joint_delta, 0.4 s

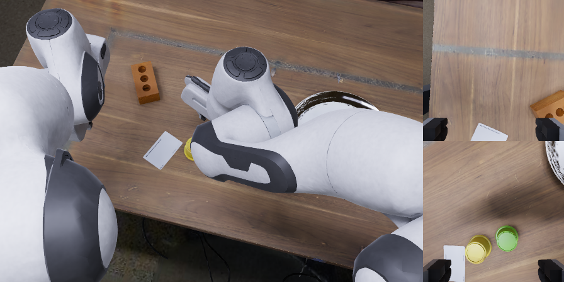R joints 18 29 20 -115 -10 148 111, 490 144 138, 4 12 -99, -38 -92 -13, 78. L joints -10 6 29 -141 -6 147 -23, 460 412 176, 3 0 -100, 100 4 3, 77. Camera 76 66 1042, 38 9 -92, 24 -97 0

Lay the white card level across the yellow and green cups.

R561554483574476461559501 L540503526532509454571501
